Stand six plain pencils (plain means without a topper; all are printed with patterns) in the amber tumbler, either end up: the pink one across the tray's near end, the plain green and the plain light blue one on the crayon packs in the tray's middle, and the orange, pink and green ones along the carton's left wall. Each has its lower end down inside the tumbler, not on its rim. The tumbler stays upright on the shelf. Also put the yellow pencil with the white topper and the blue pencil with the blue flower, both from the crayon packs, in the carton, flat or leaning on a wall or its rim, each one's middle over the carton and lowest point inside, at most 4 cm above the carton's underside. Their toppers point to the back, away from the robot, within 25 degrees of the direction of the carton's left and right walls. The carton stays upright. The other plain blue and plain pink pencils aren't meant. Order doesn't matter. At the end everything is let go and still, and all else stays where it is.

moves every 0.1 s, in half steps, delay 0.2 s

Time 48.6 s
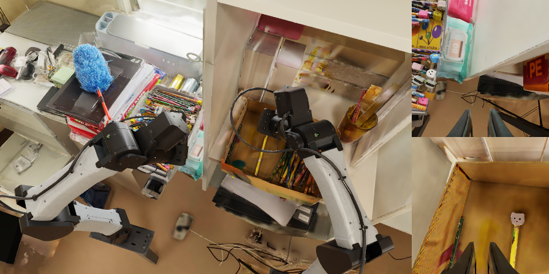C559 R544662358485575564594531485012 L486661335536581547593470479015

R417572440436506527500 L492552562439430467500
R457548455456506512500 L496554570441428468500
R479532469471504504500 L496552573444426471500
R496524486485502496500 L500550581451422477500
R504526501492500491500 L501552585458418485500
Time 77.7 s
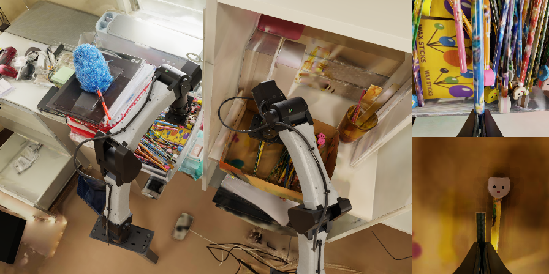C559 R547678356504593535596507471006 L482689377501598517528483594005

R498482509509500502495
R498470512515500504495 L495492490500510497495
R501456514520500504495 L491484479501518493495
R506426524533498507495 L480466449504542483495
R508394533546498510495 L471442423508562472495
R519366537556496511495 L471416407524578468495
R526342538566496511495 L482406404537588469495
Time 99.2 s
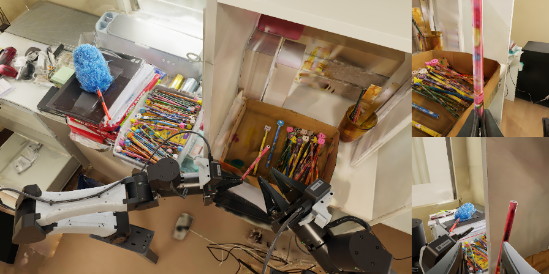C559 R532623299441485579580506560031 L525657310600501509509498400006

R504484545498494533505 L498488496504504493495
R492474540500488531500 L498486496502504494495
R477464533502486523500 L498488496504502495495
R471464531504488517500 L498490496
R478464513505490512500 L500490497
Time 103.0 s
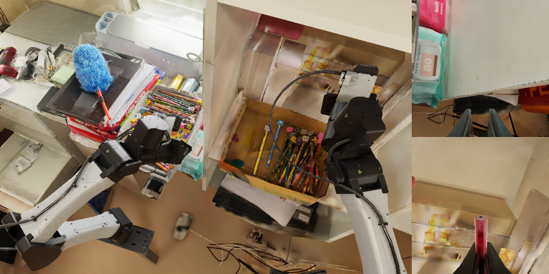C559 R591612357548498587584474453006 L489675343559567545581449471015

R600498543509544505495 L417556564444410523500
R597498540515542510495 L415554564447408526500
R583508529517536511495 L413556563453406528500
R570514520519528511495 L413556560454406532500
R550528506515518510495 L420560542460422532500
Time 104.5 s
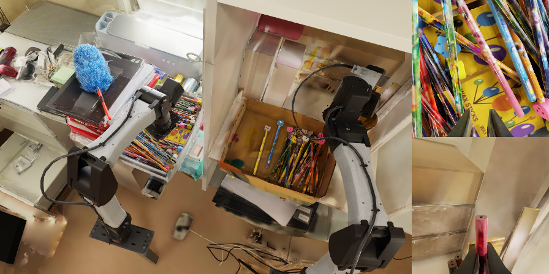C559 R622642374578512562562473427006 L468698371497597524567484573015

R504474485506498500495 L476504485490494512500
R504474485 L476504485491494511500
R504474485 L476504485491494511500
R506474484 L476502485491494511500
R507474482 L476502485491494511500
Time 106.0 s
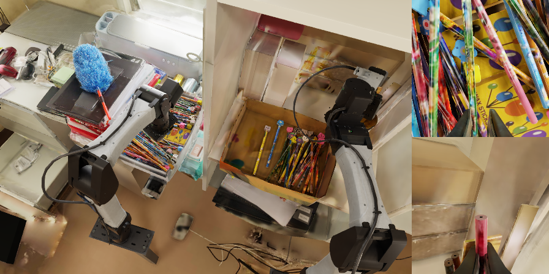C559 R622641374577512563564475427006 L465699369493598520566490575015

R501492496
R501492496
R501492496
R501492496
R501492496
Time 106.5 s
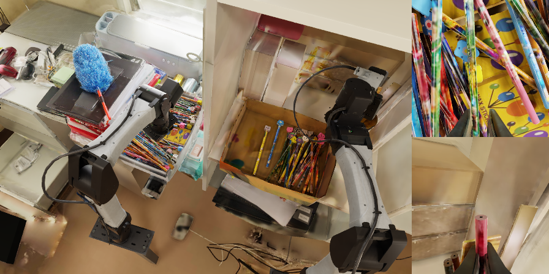C559 R622641374577512563564475427006 L465699369492598520566490575015

R501494496
R501496498
hold
hold
hold
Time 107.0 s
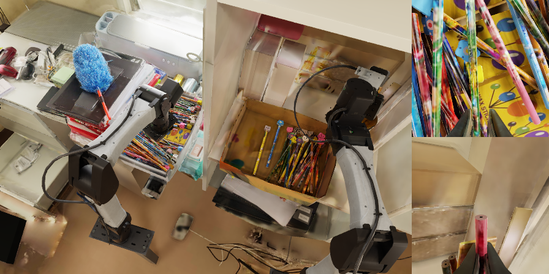C559 R622640373577511563564476427006 L465699369492598519566491575015

R502526494 L496510502496498502500
R502550486 L492520506492496504500
R502546488500500500527 L492526506490496505500
R501522496503500500527 L493526505490496505500
R494494495504502501519 L496520499492498504500
R486488486503504503500 L496516499495500503500
R466472469499506507500 L496514499495500503500
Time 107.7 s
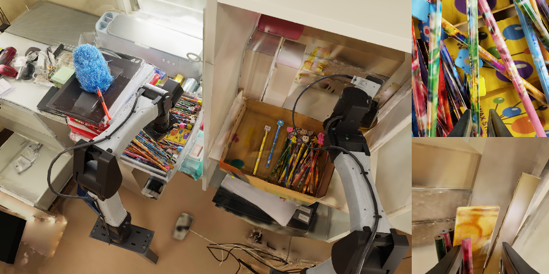C559 R623647371577513563563473427031 L464702370489598515564495577015

R451456453497508510500 L497516497495500503500
R426440445501496514500 L497518497492500504500
R415438436504488517500 L497520497492500504500
R402452433507472519500 L497514497495500503500
R391462440512458520500 L497510497
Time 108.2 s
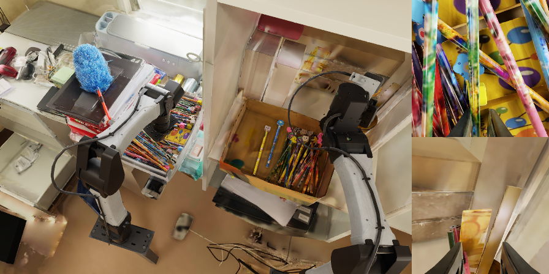C559 R616641366576516563565475428031 L463705370487598512564499577015

R386476440514448520500 L497508497496500502485
R384490442514444520500 L497508497496500502485
R390500444512444520500 L497510495496500502495
R392502448510444519500 L498510496496502502495
R414510462507454516500 L494502495496502502495
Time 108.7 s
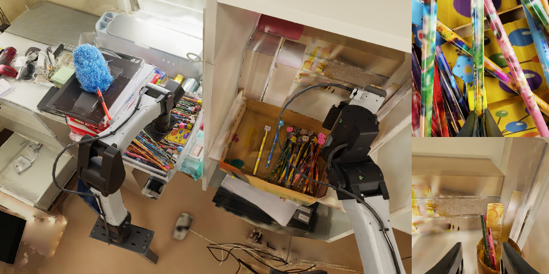C559 R594627348553514584585492448031 L463706371487599511564500577006

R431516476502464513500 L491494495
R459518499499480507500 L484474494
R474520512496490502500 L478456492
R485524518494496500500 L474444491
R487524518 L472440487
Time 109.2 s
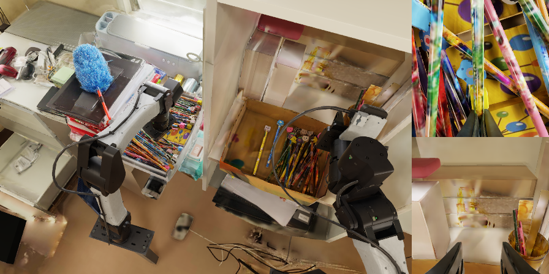C559 R583623338532509594595502468031 L462703371486599511563500578005

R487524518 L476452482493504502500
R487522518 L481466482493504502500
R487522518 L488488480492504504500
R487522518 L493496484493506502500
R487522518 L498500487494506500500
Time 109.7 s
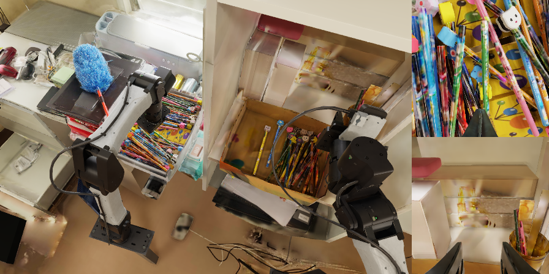C559 R583623338532509594595502468031 L458693372487598511562499578000

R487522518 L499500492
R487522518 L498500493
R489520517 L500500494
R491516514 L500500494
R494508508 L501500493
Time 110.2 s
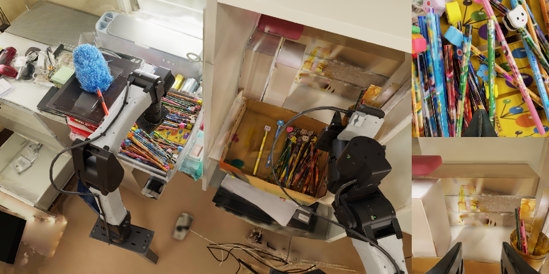C559 R582624339531511594595501469031 L457693371486599510563501578000

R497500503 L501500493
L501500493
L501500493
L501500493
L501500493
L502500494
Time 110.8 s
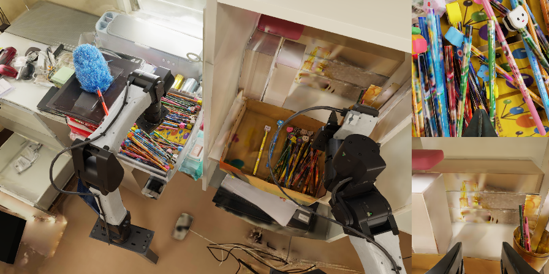C559 R581626340530512594595500469031 L457693371486599510563501578000

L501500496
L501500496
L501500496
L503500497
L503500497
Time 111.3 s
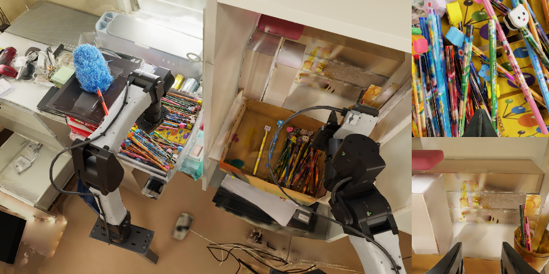C559 R581626340530512594595501469031 L457693370486599509564502577000

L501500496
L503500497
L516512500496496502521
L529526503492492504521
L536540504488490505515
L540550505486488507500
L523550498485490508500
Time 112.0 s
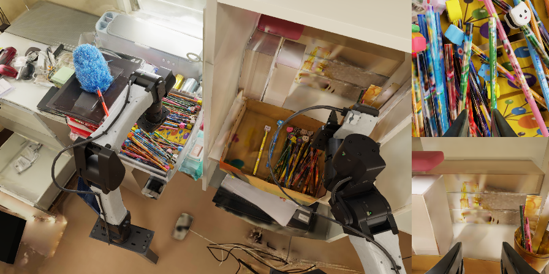C559 R581626340530512595595501469031 L458695371485599507563505578020

L507548495485490508500
L498538493488492508500
L497536495489494507500
L498534493489496507500
L498536496489496507500
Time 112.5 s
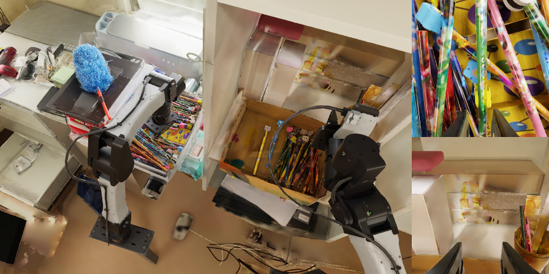C559 R581626340530512595595501469031 L461703371480598498560513579021

L498528496490496505500
L498522496493496505500
L498518496495496503500
L498518496495496503500
L498518496495496503500
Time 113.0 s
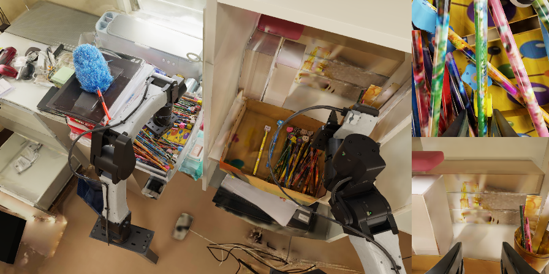C559 R581626340530512595595501469031 L461706371479598495559517579021

L498518496495496503500
L498518496495496503500
L498516496495496503500
L498516496495498503500
L498516496495498503500
L498516496
L498516496
L498516496
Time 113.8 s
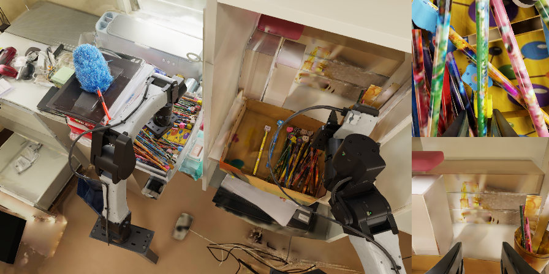C559 R581626340530512595595501469031 L461706371479598494558517579021

L498514496
L498514496
L498514496
L498514496
L498514496
L500494500499500502500
L500474503500500500500
L506478500510502495500
L511482496518502491500
L515482494527504486500
L518480494530504483500
L522478495530506483500
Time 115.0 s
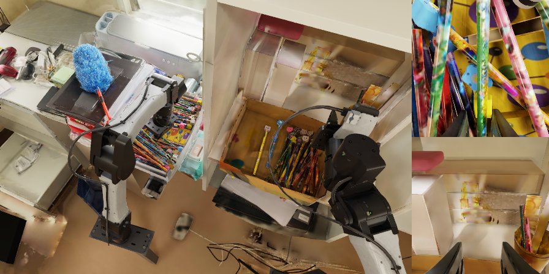C559 R581626340530512595595501469031 L461706371479598497558515580021

L525478498533506483500
L524476499524506487500
L524476502519504487500
L518486507509504492500
L514496509505502494500
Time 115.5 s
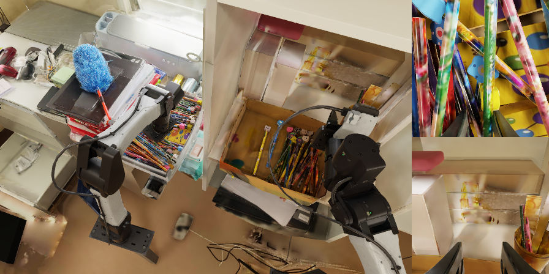C559 R581626340530512595595501469031 L462706369484598510559502581021

L514502509504502495500
L512508510501502496500
L511512509500502497500
L511518509497502497500
L514518509
L514516509
L514516509
L514518509
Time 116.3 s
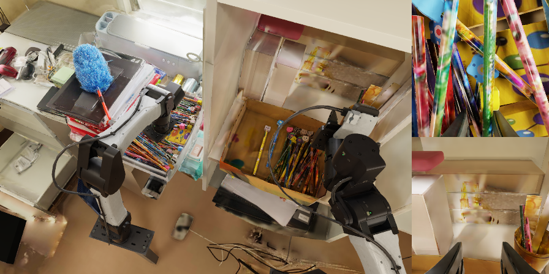C559 R581626340530512595595501469031 L462706369484598509559502581021

L514518509
L514516509
L514518509
L514518509
L514516509
L514518509
L514518509
L514518509
L514518509
L514516509
L514516509
L514518509500504497479
L514518509500504497479
L513518503497504497493
L514516502497504495495
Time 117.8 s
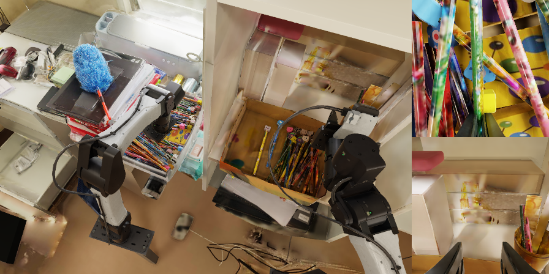C559 R581626340530512595595501469031 L462706370483598510559502581006

L514516502497504495495
L516514500497504495495
L516514500497504495495
L516514500497504495495
L507494495497502495495
L498476490498500496495
L492456488
L488436487
L485420490
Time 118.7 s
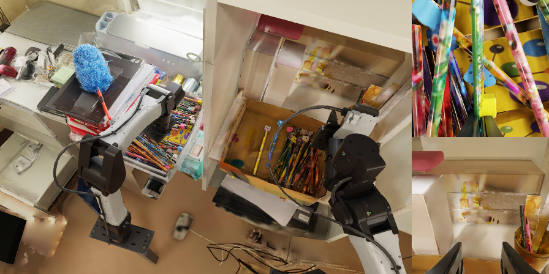C559 R581626340530512595595501469031 L461706370482598510558503581006

L485414493
L488430490
L490444487
L495462488
L498470493
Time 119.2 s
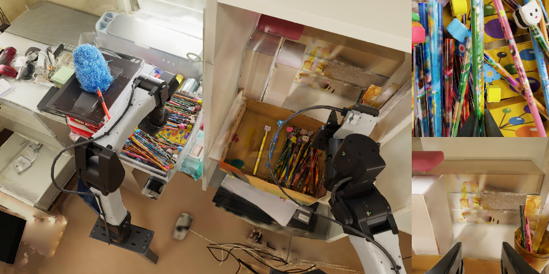C559 R581626340530512595595501469031 L458696369482598509557503582006

L503476497503504497495
L504478498504504495495
L504478501504504495495
L506476502505504494495
L506476502505504494495
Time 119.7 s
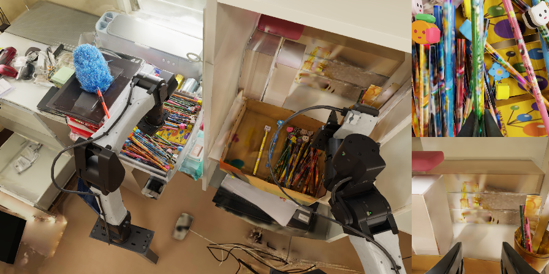C559 R581626340530512595595501469031 L457695368481598506557506582006

L506476502507504495495
L506476502507504495495
L506476502507504495495
L506476502507504495495
L506476502507504495495
L506476502507504495495
L504480501505504494495
L503486500504504495495
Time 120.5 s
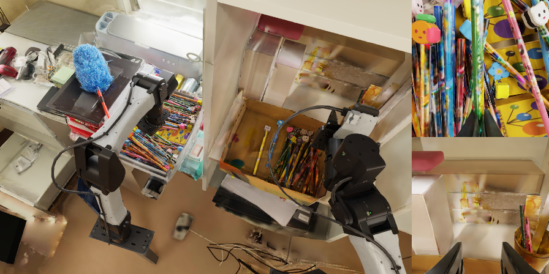C559 R581626340530512595595501469031 L457694368481598506557506582006

L503490497
L501490498
L501490498
L501490498
L501490498
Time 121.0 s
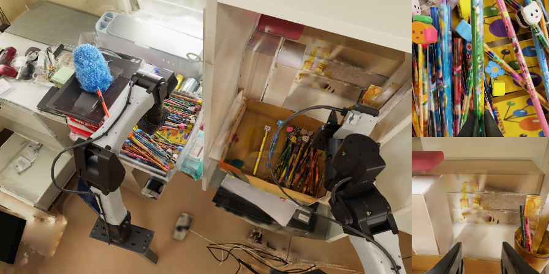C559 R581626340530512595595501469031 L457693369483598507558504581006

L501490498
L500490497
L500490497
L498490499
L500492500
L500494500
L500494500
L498496499
L498496499
L500496500
L498496499
L500496500
L498496499
L498496499
L498496499
R481494489504492501500 L510486498507510495495
R463490476508484499500 L522478495515522492495
R423484445516466503500 L542458472526544485495
R397476418523452504500 L558446453532564480495
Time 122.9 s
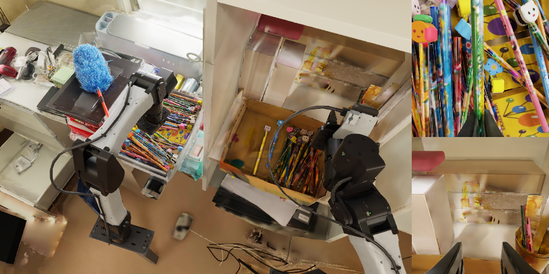C559 R580626340529512595596501471031 L458692368484598509560502580006

R379468395529438506500 L565438432537580478495
R376468390532432509500 L564438431541586480495
R375476391529430509500 L562444432545588481495
R372484397528426508500 L564446436548588480495
R375486400526428509500 L563444441554588480495
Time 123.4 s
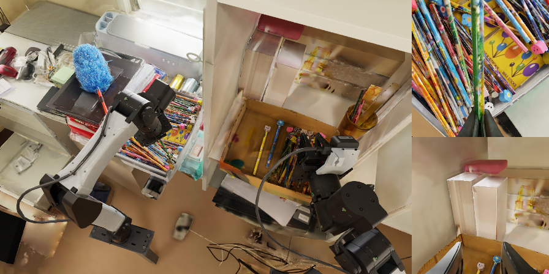C559 R557624322491499600599506509031 L466679354505595532586479546006

R381484399525428511500 L563440444555586478495
R409484418521444510500 L563436444559584477495
R438482437518458510500 L566432443563582475495
R473482464514478509500 L569430443566580472495
R490484481510490506500 L573426444568578469495
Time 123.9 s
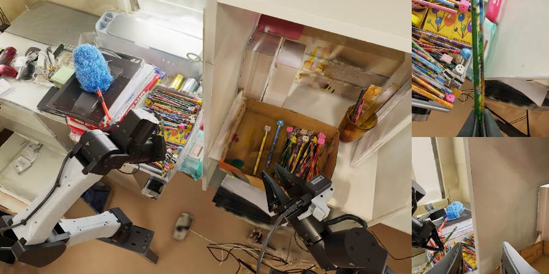C559 R534624303448487584584507553031 L472669338536580547592463492006

R500494494503498503500 L585422449568576466495
R502508504497502500500 L597416451568576463495
R502510504 L621412453568576460495
R502508504 L638408452569574456495
R502508504 L653400449570570449495
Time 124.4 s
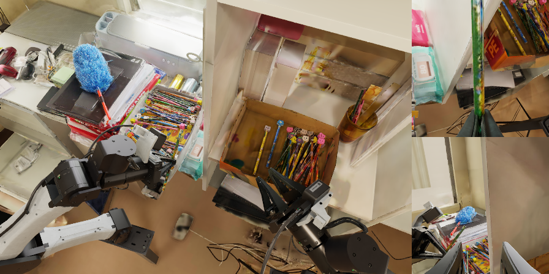C559 R531622299442482579580507560031 L483658323574551543564465432006

R502508504 L662390451569564443495
R500508503 L665388456566556438495
R500508503 L662388457562548432495
R502508501 L623400460551536436495
R502508504 L585406462541528443495
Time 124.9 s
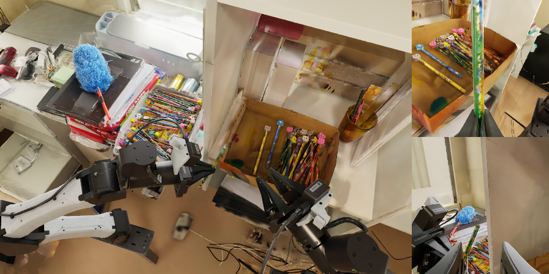C559 R531623299442482579580507560031 L511649314596523519522485404006

R500508503 L540414474529518454495
R502508504 L518424481519512461495
R502508501 L511460491510506479495
R503508503 L510488495502502491495
R502508501 L510498498
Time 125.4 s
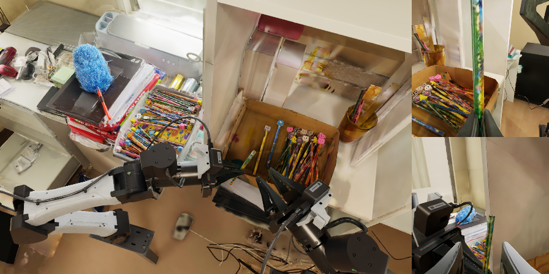C559 R531623299442482579580507560031 L524641310600502508508499400006

R502508504 L510496498500502494495
R502508504 L510496495500502494495
R502508504 L510496498500502494495
R502508501 L510496498500502494495
R502508501 L508494496501502493495
R502508501 L510494498501502493495
R500508503 L510494498501502493495
R502508504 L510494498501502493495
R502508501 L510494498501502493495
R502508501 L510494498501502493495
R502508501 L508494496501502493495
R500506503 L505492497500502494495
R500506503 L502490494
R502506501 L501490496
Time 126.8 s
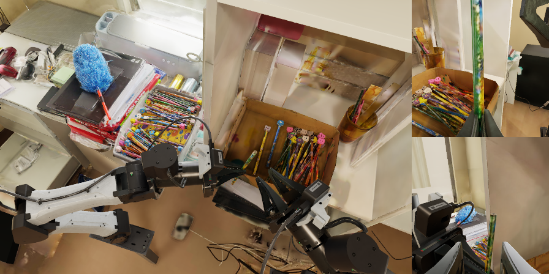C559 R531623299442482579580507560031 L525641310600501508508499400006

R502506501 L501490496
R502506501 L501490498
R502506501 L501490498
R491508516500498513508 L501490498
R481510531501494527508 L500490497
R475506542501494527505 L500490497
R469494542501492524500 L500490497
R470472532503490521500 L500492497
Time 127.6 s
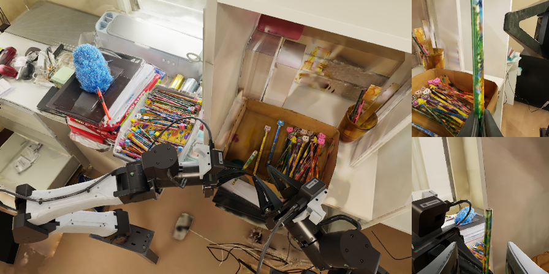C559 R531625301443481580580510559039 L525641310600500507507499400006

R477462527504492517500 L500492497
R487462512507494514500 L500492497
R497460500507494514500 L500492497
R504464493507496511460 L500492497
R511462491508498512460 L500494497
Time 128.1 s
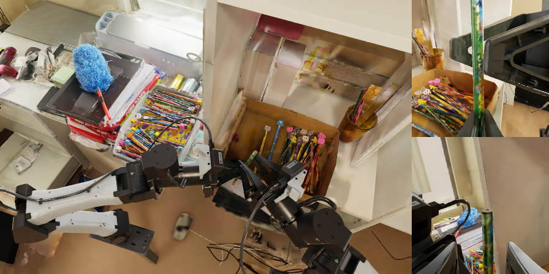C559 R524628311443481580578517560039 L525641310600500507507499400006

R511464491507498511483 L501496498
R503466487507494511494
R503466487507494511494
R503466487507494511494
R503466487505494512494
R503466487505494512494
R503466487505494512494 L502498501501498498525
R503466487505494512494 L502498501501498498525
R503466487507494511495 L502500501501498498518
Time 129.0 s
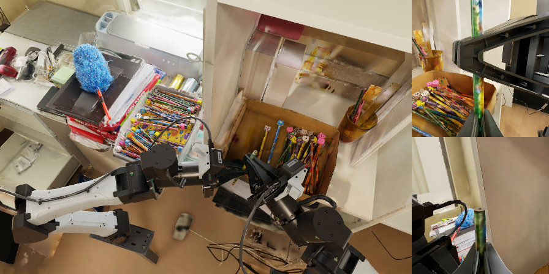C559 R524628312444481580579516559006 L525640309600499507507498400009

R505470491506498508495
R505478494503500505495 L496502502
R505486497 L497506503
R505490497 L485508503
R503492497 L472508502
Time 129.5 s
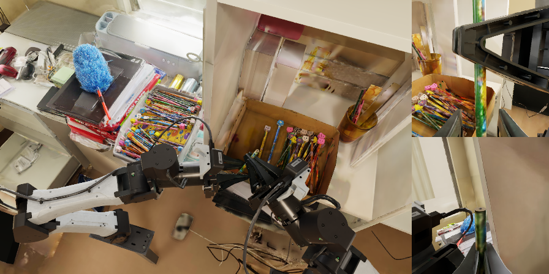C559 R524625311443477579577519561006 L526639309600497506506499400029

R522498514500514494495 L440510506505496507500
R542504531498530487495 L413510510508494509500
R583492557494552482495 L401532542524482528500
R614486578494570476495 L408560566535474548500
R638480591489580473495 L413590584543472570500
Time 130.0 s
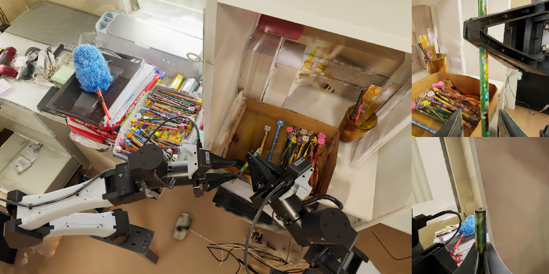C559 R526623312446477581579519558006 L517638310600496509509502400029

R645488591485584471495 L409594586545474583500
R645496591479584469495 L402600585542480590483
R647504590475584468495 L397606581536484596483
R648504588472582468495 L396614585525490600491
R650502583472582468495 L394614586516496602500
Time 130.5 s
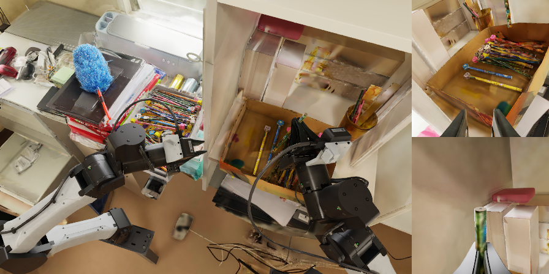C559 R552614329489483598598512513006 L499647330590526535525535410017

R651498575472578468495 L395610584502504596500
R651496570472574468495 L397604578491510592500
R644498565472568474495 L404604576479516584500
R638500559474562478495 L407598573472518576500
R625510556477554483495 L410594578467520567500
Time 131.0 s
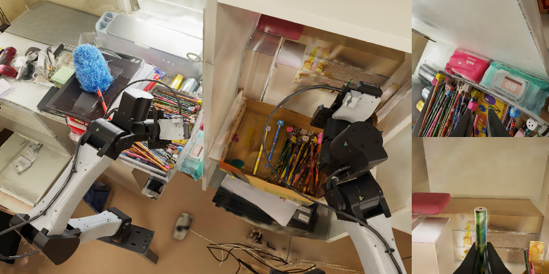C559 R581609347536492593593497463006 L482666355558569544506550414013

R617516554478550489495 L412590580462520560500
R605524552481544494495 L416588581460520550500
R599528553486542498495 L420588579458520543500
R595540546489538504495 L436586548459520533500
R593544542492536506495 L450582518460518526500
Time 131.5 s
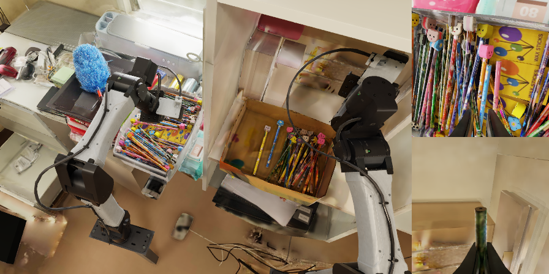C559 R604607360564496577576490436006 L468685380531592525483531406013

R572554532491530508495 L467558480465514517500
R556562524492524509495 L477534465471508512500
R534570516489516509495 L481512463479504509500
R525576514489512509495 L483502467483502504500
R520590517485512508495 L485500469485500506500
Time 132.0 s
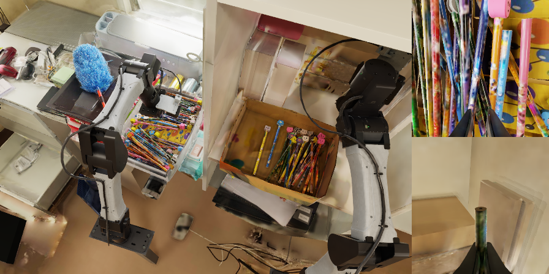C559 R618614369576500565565491425006 L463699389520597509473515405013

R517596517482510509495 L486500470485500503500
R518590515484510507495 L486500470485498503500
R518590515484510507495 L486500470485498503500
R518594515484510507495 L486500470485498503500
R517596517484510507495 L486500470485498503500
